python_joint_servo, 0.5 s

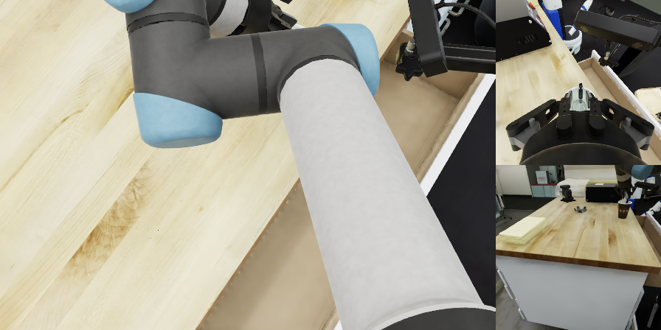R joints -207 -80 110 -136 -126 63, 502 -263 329, -6 -63 -78, -100 9 0, 30. Camera 167 30 963, 31 -21 -93, -56 -83 0
arm.servo_j([-3.608, -1.398, 1.917, -2.379, -2.191, 1.096])
arm.gripper.move(0.030)

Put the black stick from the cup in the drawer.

arm.servo_j([-3.673, -1.381, 1.937, -2.476, -2.170, 1.002])
arm.gripper.move(0.027)
